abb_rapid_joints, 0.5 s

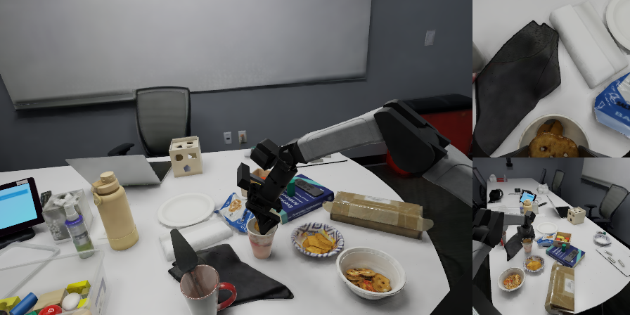R joints 16 149 123 -34 -21 -33, 545 200 107, 34 47 -82, 82 -57 1, 61. Camera 17 596 620, 77 -48 -41, -56 -82 -10
MoveAbsJ [16.4,149.3,122.6,-34.0,-20.7,-33.4], vmax, fine, tool0;
g_MoveTo 61.2;

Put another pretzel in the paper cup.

MoveAbsJ [16.5,148.6,122.1,-33.5,-20.7,-33.3], vmax, fine, tool0;
g_MoveTo 60.9;
